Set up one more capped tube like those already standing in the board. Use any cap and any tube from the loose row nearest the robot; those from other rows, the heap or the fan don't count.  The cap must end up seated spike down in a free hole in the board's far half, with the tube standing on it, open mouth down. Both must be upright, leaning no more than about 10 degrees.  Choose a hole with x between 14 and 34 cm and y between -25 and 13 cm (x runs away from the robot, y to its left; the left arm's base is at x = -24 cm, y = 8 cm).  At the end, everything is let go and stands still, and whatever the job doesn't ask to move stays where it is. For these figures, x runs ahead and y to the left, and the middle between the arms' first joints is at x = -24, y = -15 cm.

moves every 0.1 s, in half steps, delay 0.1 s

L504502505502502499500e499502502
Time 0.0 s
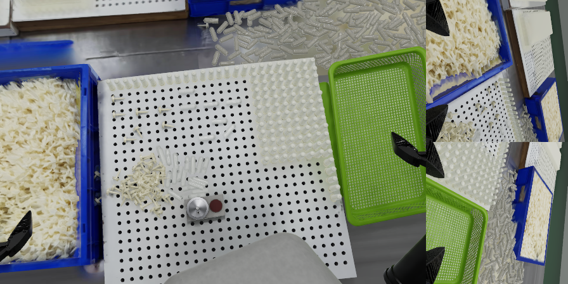C577 R611701307464558573590501544092e583694204 L392698264523557579595503470092e435683157

L513506523503508497500e492508515
L528514548506514492500e484514530
L544520573510522491500e476520546
L561526591511530488500e471524560
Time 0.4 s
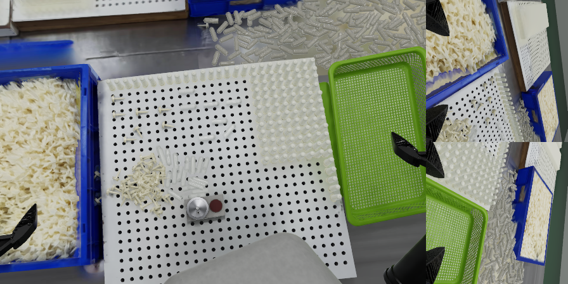C577 R611701307464558573590501544092e583694204 L396700270530554579593501464092e433684161

L580528604511536488500e465524574
L595530612512540490500e460522584
L610532614510546491500e458518593
L618538608507550494500e456510600
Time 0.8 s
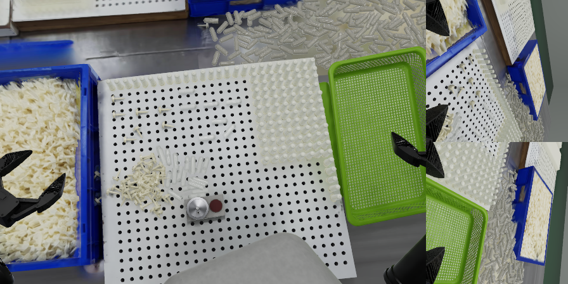C577 R611701307464558573590501544092e583694204 L412706291553544573581499442092e427688175

L619540597504552501500e455502604
L617548581502552506500e456494602
L607554563500550508500e458486601
L590562545498548513500e459478595
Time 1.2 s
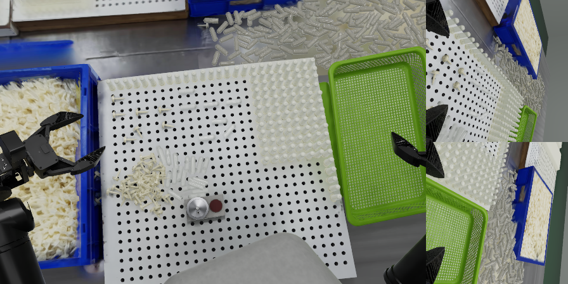C577 R611701307464558573590501544092e583694204 L435714308574543551556502417092e418688195

L566568527495546518500e459470591
L539570514492542523500e462464584
L513572501490536524500e465462573
L490568493490530524500e468462561
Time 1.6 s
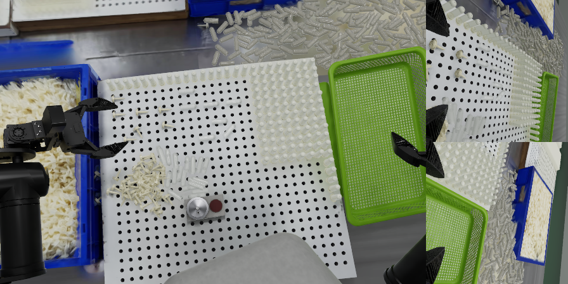C577 R611701307464558573590501544092e583694204 L447727313580554526528504404092e411683212

L471562487490524524500e473462551
L461552486492520523500e477466542
L458540485493516519500e480470533
L463528488494510514500e486478523
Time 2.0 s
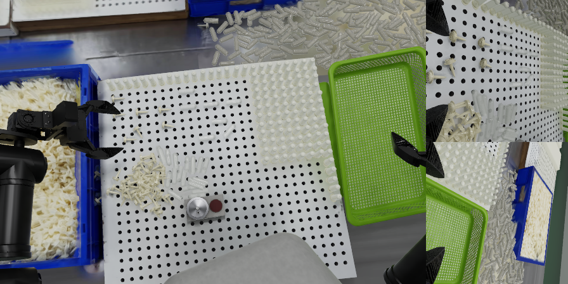C577 R611701307464558573590501544092e583694204 L442738311574567509511502401092e406676221

L475516493496506509500e491486513
L489508497e495494505
L495502497
hold
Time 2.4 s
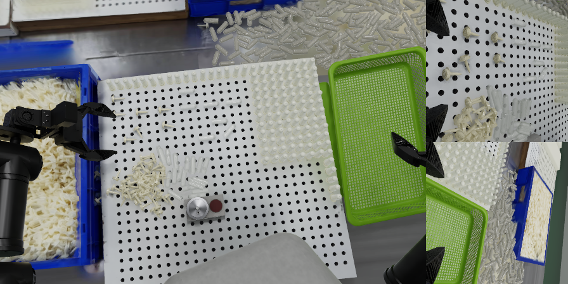C577 R611701307464558573590501544092e583694204 L438741310571571505507500400092e404674224

hold
hold
hold
L502508499498500501460
L504514499498500501460
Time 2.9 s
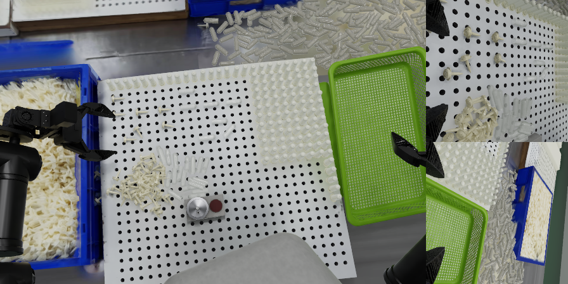C577 R611701307464558573590501544092e583694204 L437741309570571505507500400090e404674224

L504516499500500500460
L504514499500500500466
L502514499500498500481
L504514499500500500489
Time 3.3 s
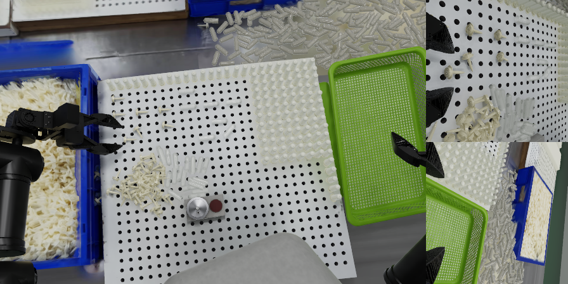C577 R611701307464558573590501544092e583694204 L438744309570571505507500400045e405674224

L503512497
L504512499
L502508501
L502508501
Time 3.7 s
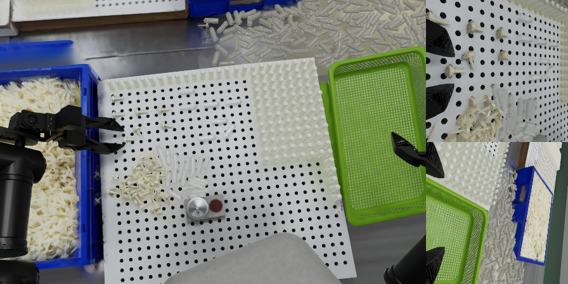C577 R611701307464558573590501544092e583694204 L438746308570571505507499400038e405675225

L502508501
L504510501
L504510501
L502508499
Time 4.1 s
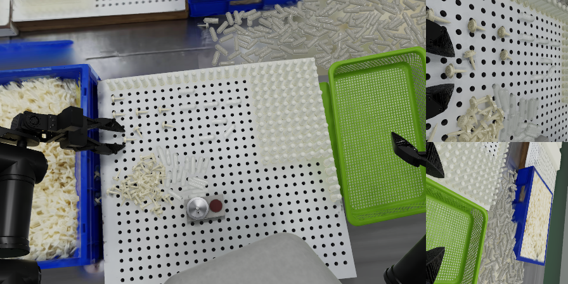C577 R611701307464558573590501544092e583694204 L439748308570571505507499400038e406675225

L502508501
L502508501
L504508501
L502508501498500501500
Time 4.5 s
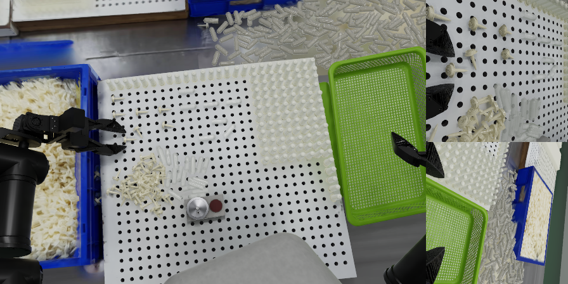C577 R611701307464558573590501544092e583694204 L439749308570571505507499400038e407675225

L502504501498500501473
L502502501500500500473
L500500500500500500479
L500500500500500500491
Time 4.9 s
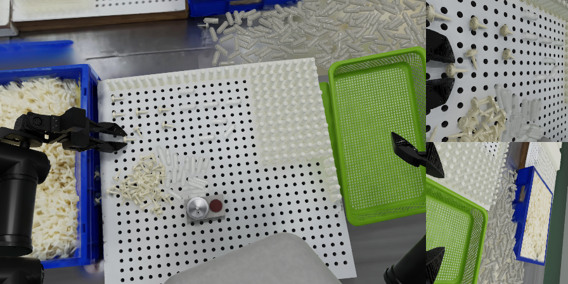C577 R611701307464558573590501544092e583694204 L439750308570571504507499400021e407675226

L500500500501500502491
L502500499500500500491
hold
hold
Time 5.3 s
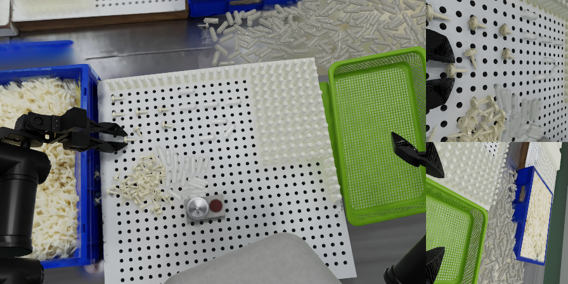C577 R611701307464558573590501544092e583694204 L439750308570571504507499400021e407675226

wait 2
L504494501505504503490
L509484502508510506490
L513480501510514507490
L515482500511516509490
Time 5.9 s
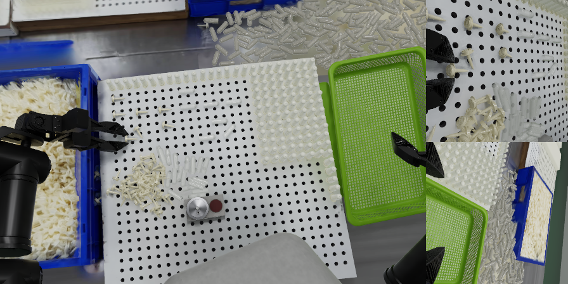C577 R611701307464558573590501544092e583694204 L440748308569573504503502400021e406675225

L516488498516522512490
L518488499521528515490
L518488499521530517490
L519488501521530517490
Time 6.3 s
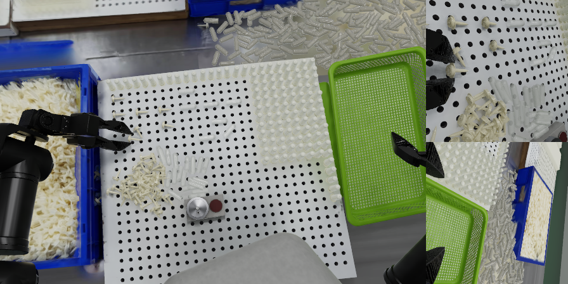C577 R611701307464558573590501544092e583694204 L443746308562578502486513402021e405674224

L520488503521530517490
L521490502521530517490
L523490502523530516490
L521492502523528516490
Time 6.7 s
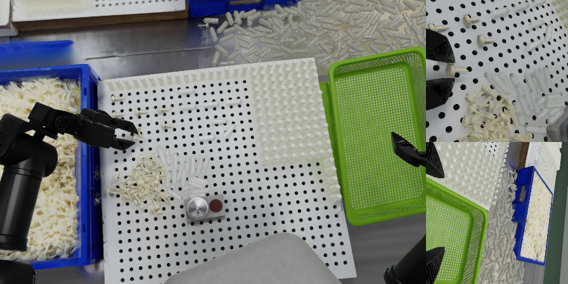C577 R611701307464558573590501544092e583694204 L447744308553585502464525410021e404673225

L521492502521528517490
L523492502521530515490
L525492501521530515490
L521494502521530517490
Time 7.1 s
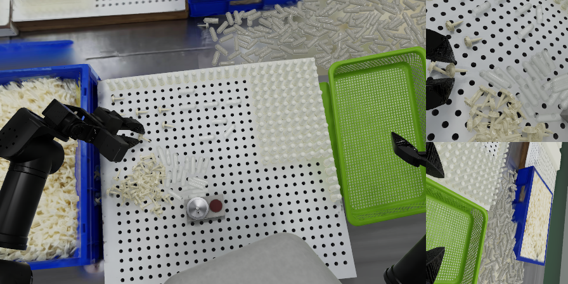C577 R611701307464558573590501544092e583694204 L451743308544590506444532424021e403672225

L523494502521530517490
L523492502521530515490
L525494501521530515490
L523494502523530516490
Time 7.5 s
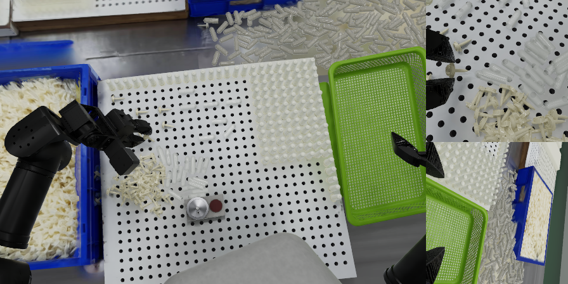C577 R611701307464558573590501544092e583694204 L455742309535593511426534442021e403671226

L525494501523530516490
L525496499521530515490
L527496499521530515490
L525496501521528515490
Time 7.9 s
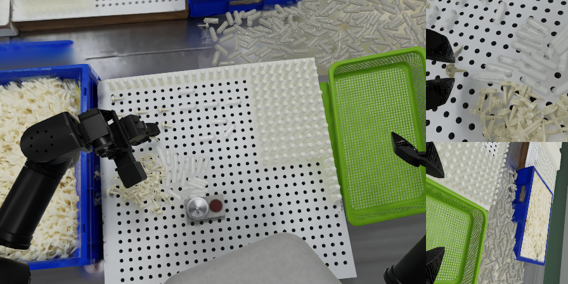C577 R611701307464558573590501544092e583694204 L459742309527594520412532465021e403671226

L527496501521530515490
L525496501521528515490
L518496499513518509490
L516498498510516507490
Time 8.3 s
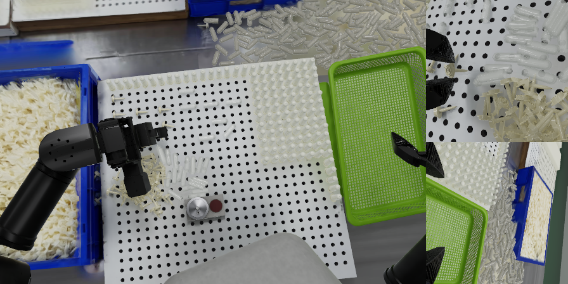C577 R611701307464558573590501544092e583694204 L464741310521593528405526486021e403671226

L515500500513520511490
L518498499513520511490
L516498499513518509490
L516498499513518509490
